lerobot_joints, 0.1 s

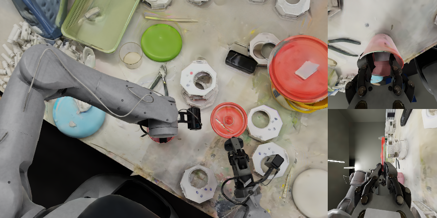R joints -88 -75 83 -86 13 -12 42, 444 -96 134, 67 74 0, 0 0 -100, 5. L joints 4 -62 21 -96 5 20 -61, 346 106 64, 0 0 -100, -76 -65 0, 40. Camera 236 20 1167, 15 11 -98, 59 -81 0
{"right_j1.pos": -87.9, "right_j2.pos": -75.1, "right_j3.pos": 83.2, "right_j4.pos": -85.9, "right_j5.pos": 13.4, "right_j6.pos": -12.3, "right_j7.pos": 42.5, "right_grip.pos": 4, "left_j1.pos": 4.3, "left_j2.pos": -61.8, "left_j3.pos": 20.6, "left_j4.pos": -96.2, "left_j5.pos": 5.0, "left_j6.pos": 20.0, "left_j7.pos": -61.4, "left_grip.pos": 33}

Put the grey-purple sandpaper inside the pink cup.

{"right_j1.pos": -87.9, "right_j2.pos": -75.1, "right_j3.pos": 83.2, "right_j4.pos": -85.9, "right_j5.pos": 13.4, "right_j6.pos": -12.3, "right_j7.pos": 42.5, "right_grip.pos": 0, "left_j1.pos": 5.5, "left_j2.pos": -62.0, "left_j3.pos": 20.0, "left_j4.pos": -95.3, "left_j5.pos": 5.8, "left_j6.pos": 19.8, "left_j7.pos": -61.3, "left_grip.pos": 29}
